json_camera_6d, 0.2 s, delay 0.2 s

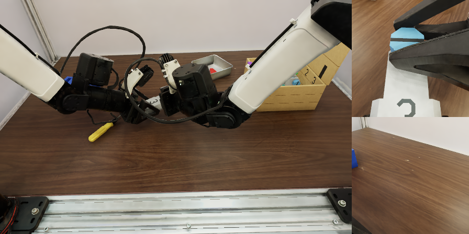R -25 -78 633, -45 -35 82, 86 -41 30, 22. L -74 -31 641, 76 9 65, 50 54 -67, 55. Camera 454, -3 -75 -66
{"right": {"position": [-0.025, -0.078, 0.633], "rotation": [-0.232, -0.839, -0.492, 0.861, -0.413, 0.297], "gripper": 0.022}, "left": {"position": [-0.074, -0.031, 0.641], "rotation": [0.413, -0.835, -0.363, 0.504, 0.542, -0.672], "gripper": 0.055}}

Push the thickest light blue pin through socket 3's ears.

{"right": {"position": [-0.024, -0.073, 0.639], "rotation": [-0.219, -0.844, -0.490, 0.848, -0.413, 0.331], "gripper": 0.000}, "left": {"position": [-0.074, -0.031, 0.641], "rotation": [0.413, -0.835, -0.363, 0.504, 0.542, -0.672], "gripper": 0.014}}
